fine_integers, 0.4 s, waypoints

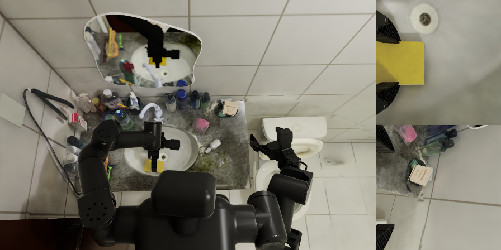R 369 -330 226, 78 22 -59, 27 -96 1, 105. L 279 178 -78, -41 9 -91, -91 -4 41, 61. Camera 22 -18 1318, 33 1 -94, -1 -100 -1
36900,-33039,22618,-26734,-3774,-13555,10520,27855,17775,-7771,20478,-20038,-5316,6056

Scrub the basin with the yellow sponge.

36900,-33039,22618,-26734,-3774,-13555,10520,27681,19081,-8327,20594,-20246,-5969,4526
